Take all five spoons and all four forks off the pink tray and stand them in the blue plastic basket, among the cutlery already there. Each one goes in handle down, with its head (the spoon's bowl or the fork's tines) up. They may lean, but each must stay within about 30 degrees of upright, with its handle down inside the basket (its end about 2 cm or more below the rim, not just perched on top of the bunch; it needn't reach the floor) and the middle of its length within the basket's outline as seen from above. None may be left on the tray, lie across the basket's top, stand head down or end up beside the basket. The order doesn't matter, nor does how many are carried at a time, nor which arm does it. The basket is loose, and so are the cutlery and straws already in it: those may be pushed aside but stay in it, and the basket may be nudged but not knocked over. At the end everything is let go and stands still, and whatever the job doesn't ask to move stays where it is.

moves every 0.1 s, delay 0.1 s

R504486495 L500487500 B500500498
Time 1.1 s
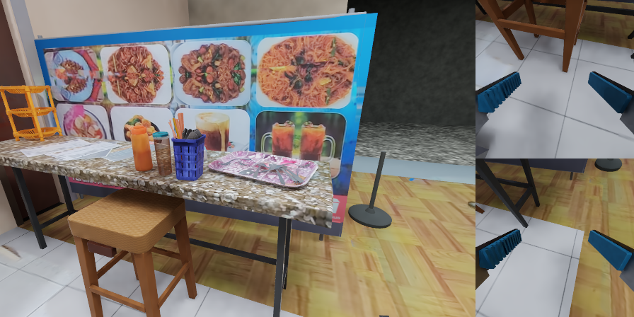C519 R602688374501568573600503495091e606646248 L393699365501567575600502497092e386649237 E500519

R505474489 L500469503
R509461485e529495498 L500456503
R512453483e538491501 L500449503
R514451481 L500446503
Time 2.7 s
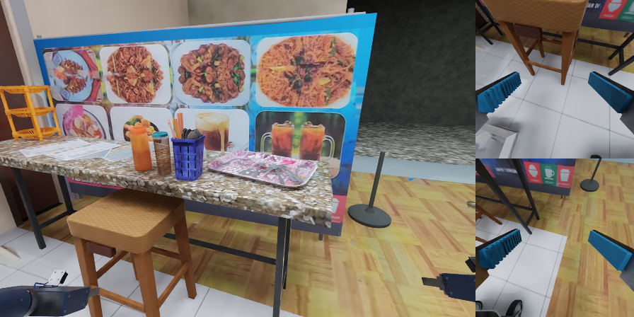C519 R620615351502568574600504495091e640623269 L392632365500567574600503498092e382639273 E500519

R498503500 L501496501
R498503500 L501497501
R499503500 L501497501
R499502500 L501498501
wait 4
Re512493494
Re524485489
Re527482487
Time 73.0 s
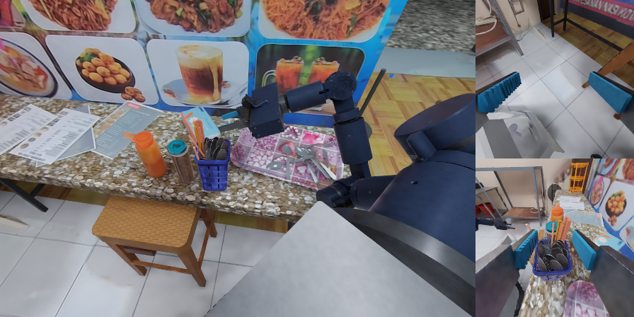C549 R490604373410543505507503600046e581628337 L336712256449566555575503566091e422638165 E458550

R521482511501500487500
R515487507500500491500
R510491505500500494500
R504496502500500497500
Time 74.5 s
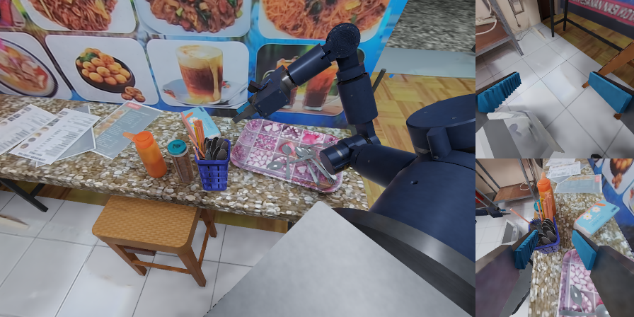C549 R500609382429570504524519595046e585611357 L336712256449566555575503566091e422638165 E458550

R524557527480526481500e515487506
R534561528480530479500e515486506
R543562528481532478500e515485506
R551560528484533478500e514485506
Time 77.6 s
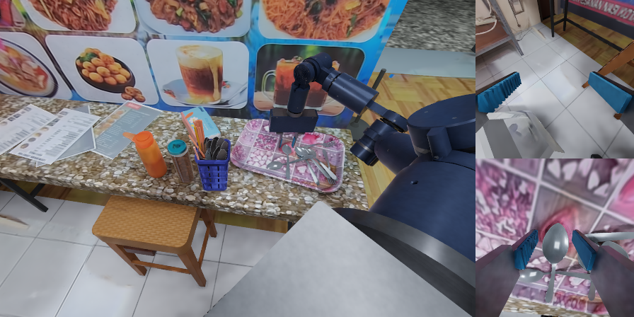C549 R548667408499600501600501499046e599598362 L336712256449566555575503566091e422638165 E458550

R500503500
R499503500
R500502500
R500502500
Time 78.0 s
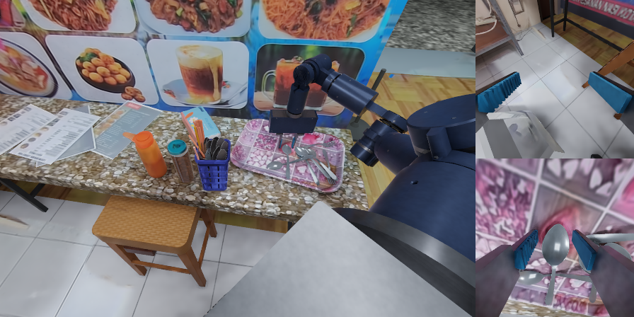C549 R548668408499600501600501499046e599599362 L336712256449566555575503566091e422638165 E458550

R500503500
R500503500
R500502500
R500502500
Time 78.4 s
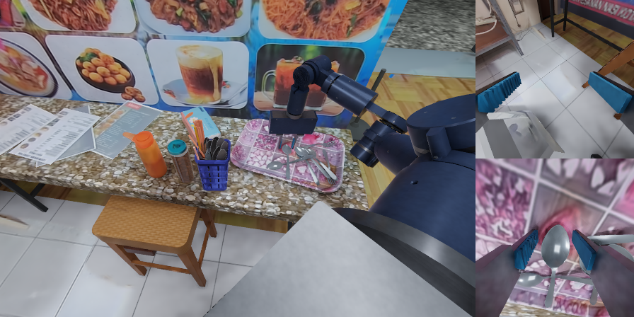C549 R548669408499600501600501499046e599599362 L336712256449566555575503566091e422638165 E458550

R500503500
R500503500
R500502499
hold
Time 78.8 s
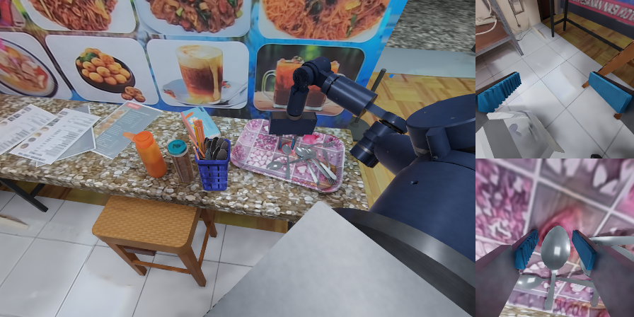C549 R548670408499600501600501499046e599599361 L336712256449566555575503566091e422638165 E458550

hold
hold
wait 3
R500500500500500500460
R500500500500500500460
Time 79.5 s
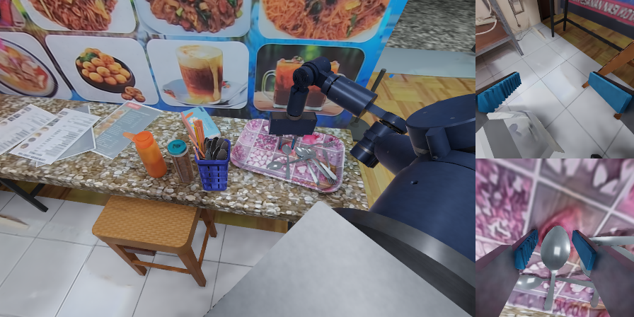C549 R548670408500600501600500499040e599599361 L336712256449566555575503566091e422638165 E458550

R500500499500500500466
R501499499500500500466
R500500499500500500466
hold
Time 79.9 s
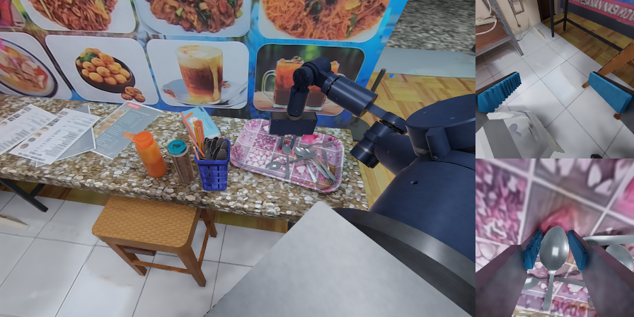C549 R549670408500600502600500499034e599599361 L336712256449566555575503566091e422638165 E458550

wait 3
R500496500500499500490
R500492500500497500490
R500485500501495500490
R499480500501494500490
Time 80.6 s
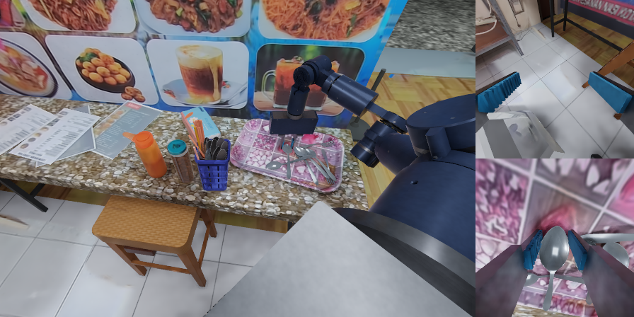C549 R549668408500600502600500502034e599599361 L336712256449566555575503566091e422638165 E458550

R497482499502488500490
R495485498504483501490
R493484496506482501490
R492482495507482501490
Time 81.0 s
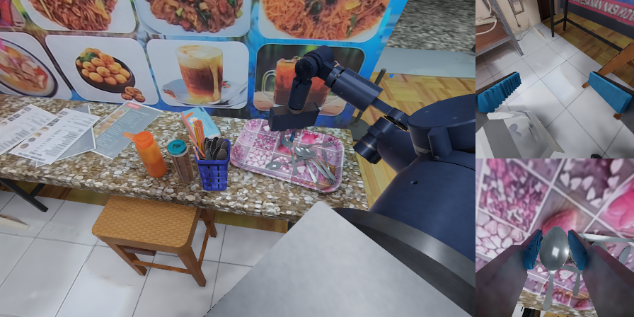C549 R547660408498600507598500522034e601596362 L336712256449566555575503566091e422638165 E458550

R489479494508483502490
R487477493509483503490
R484474491509483504490
R483472490509484504490
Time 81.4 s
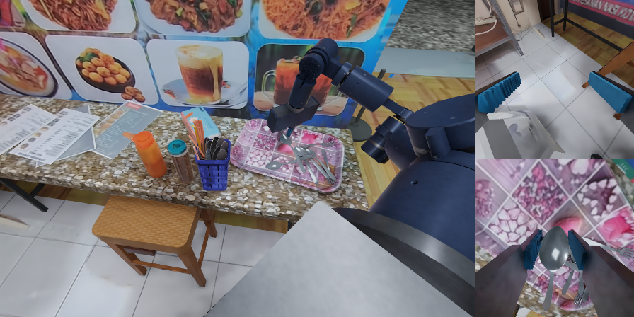C549 R542650404492598518589499546034e606595361 L336712256449566555575503566091e422638165 E458550

R481470489510485505490
R479469488511485507490
R477467487510485508490
R476467486510486508490
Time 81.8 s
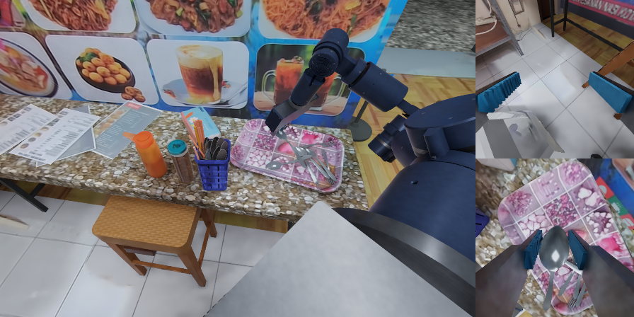C549 R533637399478593529576498565034e610593360 L336712256449566555575503566091e422638165 E458550

R474466485510486508490
R473465484510486509490
R471464484510486510490
R470464483509486511490
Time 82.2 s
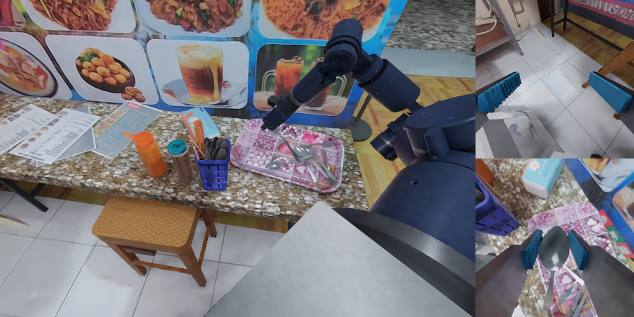C549 R522623392460585535561496579034e611593359 L336712256449566555575503566091e422638165 E458550

R469464481509487511490
R468464481509488512490
R467464481508487513490
R467464479507487513490
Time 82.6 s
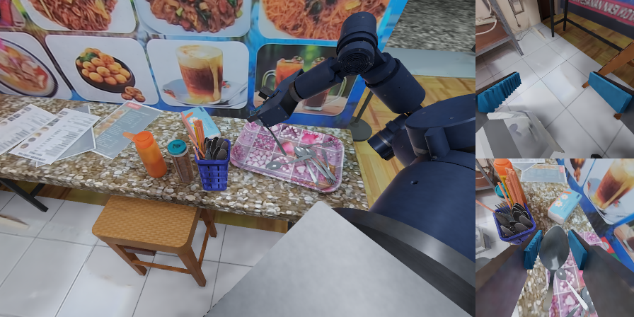C549 R509607385440571536545493589035e610594360 L336712256449566555575503566091e422638165 E458550

R465464478507488513490
R464464478507488514490
R464465478506488514490
R463465477505488514490
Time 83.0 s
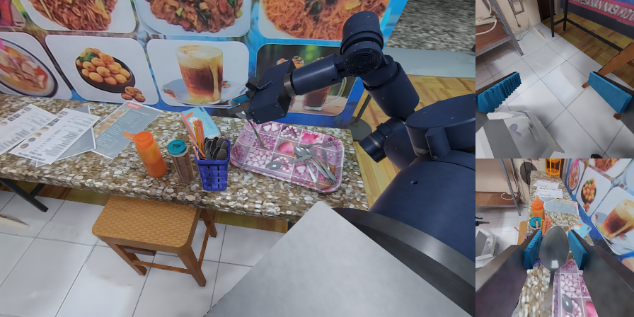C549 R494592375421554530530491595035e605597360 L336712256449566555575503566091e422638165 E458550

R462465476505488515490
R462466476504489516490
R466471478503490514490
R470475481503491512490
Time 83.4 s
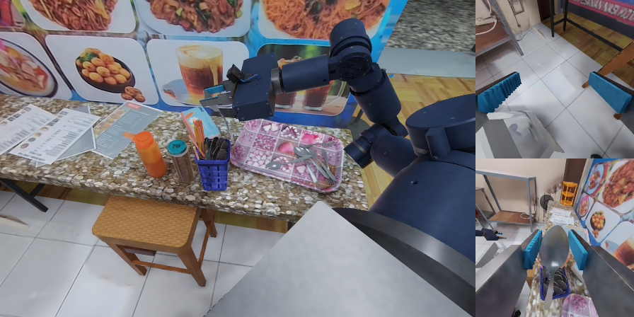C549 R479578365407533518515489598035e597602360 L336712255449566555575503566091e422638165 E458550

R479482487502494508490
R486488491501496505490
R494495496501498503490
R499499499
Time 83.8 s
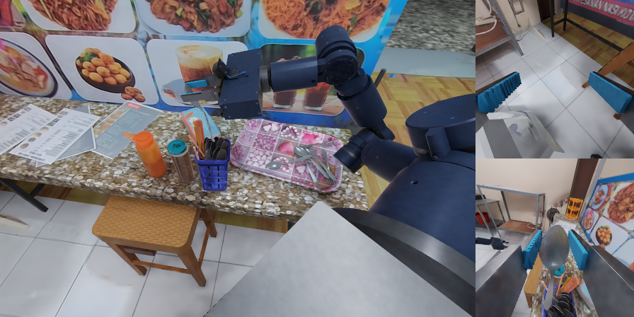C549 R471571360403522511508488599035e591606360 L336712255449566555575503566091e422638165 E458550

hold
hold
hold
R500501502500500502490
R501503504500500505490
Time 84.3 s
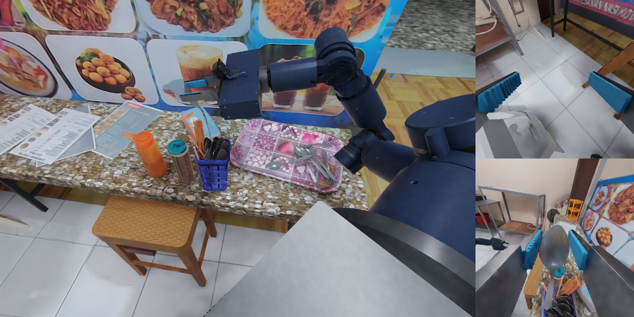C549 R471571360403521510508488599035e592607358 L336712255449566555575503566091e422638165 E458550

R502505505500501507490
R502506506500501508490
R502506506500500508490
R502506506500500508490
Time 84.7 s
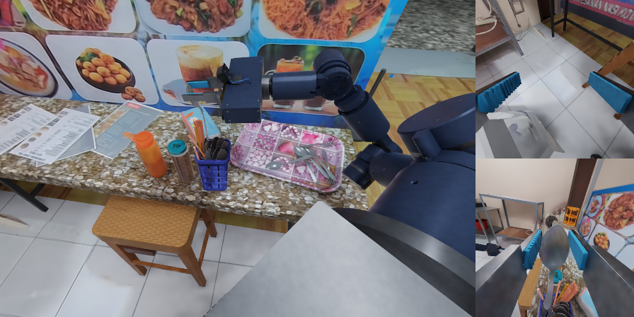C549 R471572362401510511510487599035e597613351 L336712256449566555575503566091e422638165 E458550

R502506506500500509490
R502506507499500509490
R502507505499500506490
R501508502499500504490
